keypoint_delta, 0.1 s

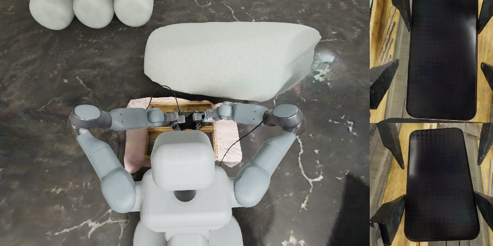R 4 1195 691, -69 70 17, -11 -34 94, 78. L -38 1194 689, 46 81 36, 11 35 -93, 94. Camera 1533, -2 87 50, 100 2 0

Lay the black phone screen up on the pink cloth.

R500500500495487538505514462 L498499498501502492499497506
